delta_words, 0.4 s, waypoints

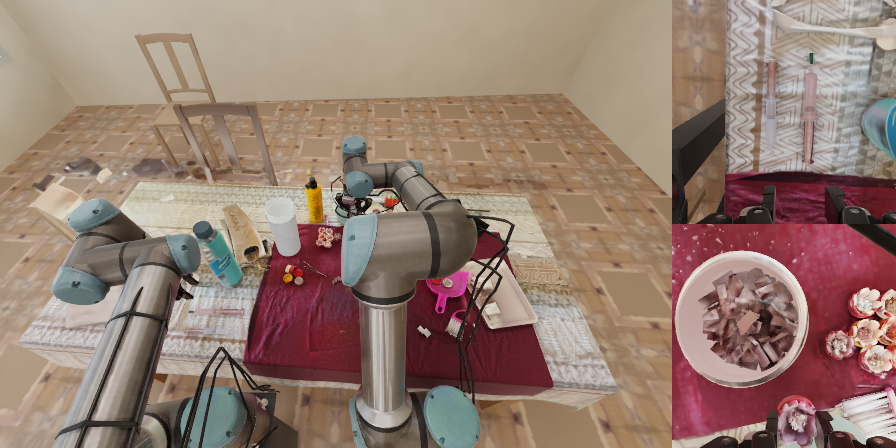R 43 825 739, 1 100 -1, -96 1 28, 29. L -414 697 365, 21 98 0, 0 0 100, 38. Camera 929, -2 77 64, 100 3 0

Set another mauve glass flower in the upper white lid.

R right 95 down 3 away 80 tipaway 0 close 29 L right 0 tipaway 0 close 1
